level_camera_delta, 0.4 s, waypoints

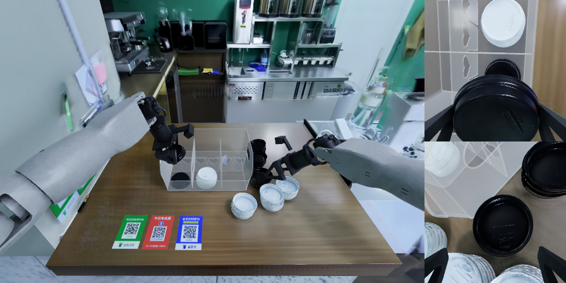R 226 543 569, -61 75 28, 67 29 69, 89. L -137 474 591, 28 95 17, 2 17 -99, 80. Base. Camera 635, 0 58 81, 100 0 0

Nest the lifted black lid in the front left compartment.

R497493512509499472501 L506514502494497528495 B500500500
